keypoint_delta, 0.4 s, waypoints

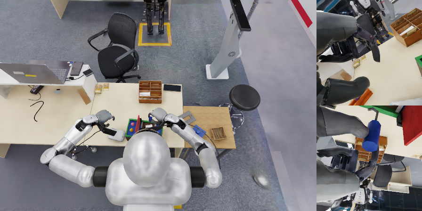R -46 1148 528, -34 94 10, -64 -30 71, 23, tips 44 128 100, 41 157 116, 15 109 55, -1 115 59, -24 114 57. L -328 1167 510, 0 99 12, -65 9 -75, 35, tips 42 -119 94, 44 -151 129, 17 -105 64, 1 -110 63, -23 -110 63. Camera 1402, 0 88 48, 100 0 0

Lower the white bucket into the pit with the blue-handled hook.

R527488507485492528514504495t500499501i500500500l500500500 L500500500497501496503500504t500500500i500501500r500500500l500500500
